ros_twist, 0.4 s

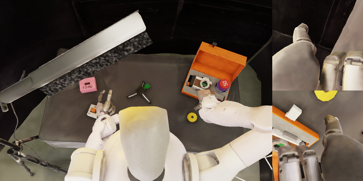R 379 -310 105, -5 -4 -100, -96 29 4, 74, tips -49 -62 200, -46 -150 198, -18 -80 97, 2 -80 89, 20 -86 80. L 408 192 136, 89 -45 6, 30 47 -83, 92, tips -55 53 197, -54 164 195, -16 78 99, 5 79 94, 23 83 83. Camera 9 25 1272, 34 2 -94, 3 -100 -1

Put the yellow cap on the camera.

right_twist: {linear: {x: -0.163, y: 0.009, z: -0.089}, angular: {x: 0.56, y: -0.21, z: 0.53}}
right_gripper: {position: 0.073}
right_thumb: {thumb_x: 0.000, thumb_y: 0.000, thumb_z: 0.000}
right_index: {index_x: 0.000, index_y: 0.000, index_z: 0.000}
right_middle: {middle_x: 0.000, middle_y: 0.000, middle_z: 0.000}
right_ring: {ring_x: 0.000, ring_y: 0.000, ring_z: 0.000}
right_little: {little_x: 0.000, little_y: 0.000, little_z: 0.000}
left_twist: {linear: {x: 0.000, y: 0.000, z: 0.000}, angular: {x: 0.00, y: 0.00, z: 0.00}}
left_gripper: {position: 0.095}
left_thumb: {thumb_x: 0.000, thumb_y: 0.000, thumb_z: 0.000}
left_index: {index_x: 0.000, index_y: 0.000, index_z: 0.000}
left_middle: {middle_x: 0.000, middle_y: 0.000, middle_z: 0.000}
left_ring: {ring_x: 0.000, ring_y: 0.000, ring_z: 0.000}
left_little: {little_x: 0.000, little_y: 0.000, little_z: 0.000}
